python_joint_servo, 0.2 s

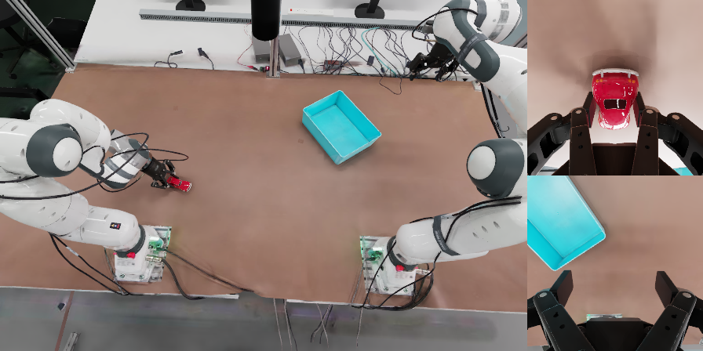R joints 3 2 -5 -95 -1 96 -2, 566 -550 416, -3 -3 -100, 2 -100 3, 88. L joints -5 2 -2 -166 -60 150 -26, 279 434 25, -11 -43 -90, 97 -24 0, 45. Camera -153 9 1127, 40 1 -92, 4 -100 1
right.servo_j([0.051, 0.039, -0.081, -1.654, -0.025, 1.674, -0.027])
right.gripper.move(0.088)
left.servo_j([-0.084, 0.032, -0.032, -2.890, -1.046, 2.612, -0.453])
left.gripper.move(0.045)

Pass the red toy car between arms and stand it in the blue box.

right.servo_j([0.056, 0.032, -0.077, -1.664, -0.025, 1.680, -0.022])
left.servo_j([-0.082, 0.005, -0.028, -2.899, -1.016, 2.600, -0.482])
left.gripper.move(0.004)
